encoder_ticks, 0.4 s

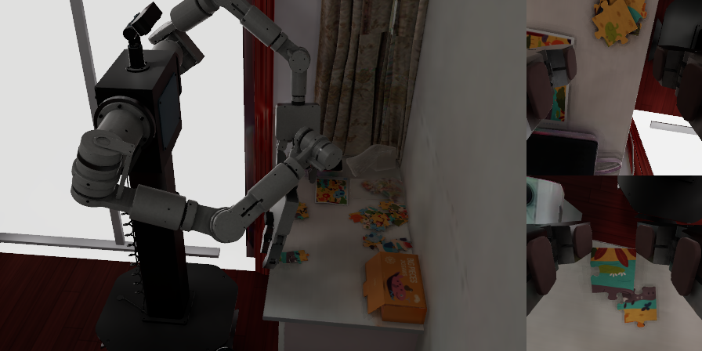R joints 160 -97 50 56 -133 127 -146, 410 -208 38, -23 -6 -97, -16 99 -2, 48. L joints 143 -106 -92 -74 153 50 83, 479 172 83, 3 -22 -97, -99 -13 0, 101. Camera 539 -1560 1284, -9 82 -56, 99 10 0
3873,945,2615,2681,533,3494,388,48,3680,838,1002,1210,3791,2621,2992,101

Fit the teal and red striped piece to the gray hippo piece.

3933,786,2851,2450,242,3529,191,48,3680,838,1002,1210,3791,2621,2992,101
